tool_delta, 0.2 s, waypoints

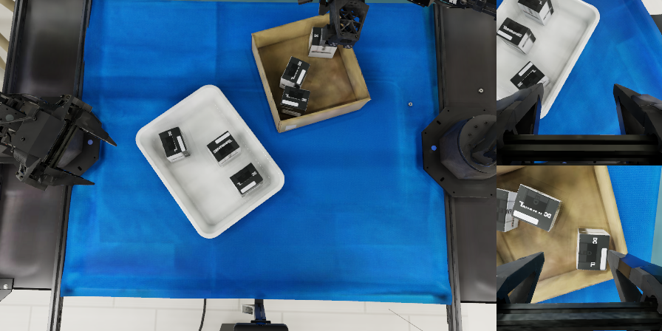R 151 726 420, -27 96 2, 2 -2 100, 64. L -262 652 126, 63 72 -30, -43 0 -90, 70. Camera 877, -1 98 18, 100 1 0

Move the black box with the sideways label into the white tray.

R478518508501499505501 L500500500500500500500
